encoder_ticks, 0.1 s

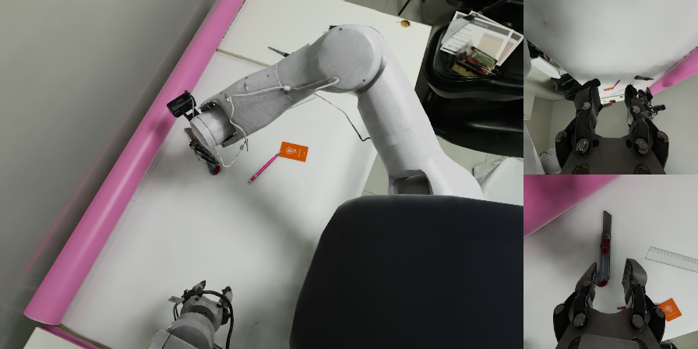R joints -138 59 113 -89 81 39 6, 541 -339 82, 41 -22 -89, -46 -89 1, 46. L joints 152 44 -158 -125 -171 13 43, 323 34 164, 12 -46 -88, 99 -4 16, 40. Camera 211 23 917, 15 -35 -92, -92 -39 0
474,2721,3339,1033,2965,2496,2121,46,3783,2548,250,621,98,2201,2534,40

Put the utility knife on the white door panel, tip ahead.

456,2727,3370,1030,2979,2519,2124,46,3783,2548,250,621,98,2201,2534,40
